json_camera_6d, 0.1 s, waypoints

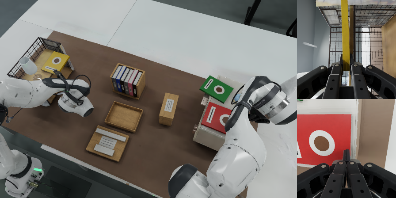R 453 98 992, -16 43 89, 89 45 -6, 0. L -544 -156 1273, -66 -66 36, -1 48 88, 13. Camera 1189, 0 -50 -87
{"right": {"position": [0.453, 0.098, 0.992], "rotation": [0.427, -0.783, 0.452, 0.890, 0.453, -0.055], "gripper": 0.000}, "left": {"position": [-0.544, -0.156, 1.273], "rotation": [0.751, -0.573, 0.328, -0.014, 0.483, 0.875], "gripper": 0.013}}

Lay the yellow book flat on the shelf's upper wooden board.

{"right": {"position": [0.453, 0.098, 0.992], "rotation": [0.426, -0.784, 0.451, 0.891, 0.451, -0.059], "gripper": 0.000}, "left": {"position": [-0.546, -0.156, 1.270], "rotation": [0.754, -0.567, 0.333, -0.020, 0.486, 0.874], "gripper": 0.000}}
